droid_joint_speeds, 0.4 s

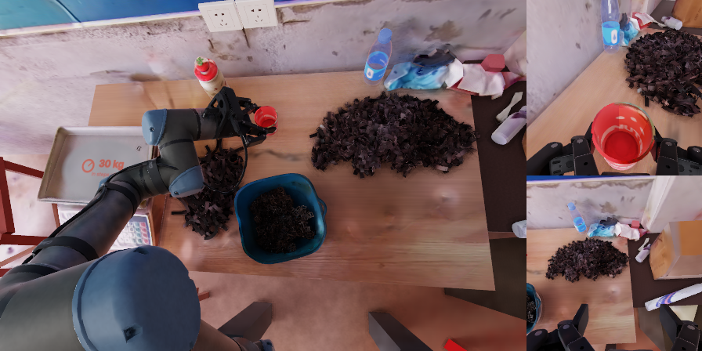R joints -74 -55 -110 -78 83 16, 379 -339 429, 48 -2 -88, -4 -100 0, 87. L joints -71 -116 -114 -32 41 82, 638 136 92, 32 -70 -64, -92 -40 -2, 61. Camera 293 -4 851, 24 18 -95, 4 -98 -18

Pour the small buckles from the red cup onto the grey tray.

[0.00, 0.00, 0.00, 0.00, 0.00, 0.00, 0.00, -0.01, -0.19, -0.02, 0.24, -0.01, -0.04, 0.77]
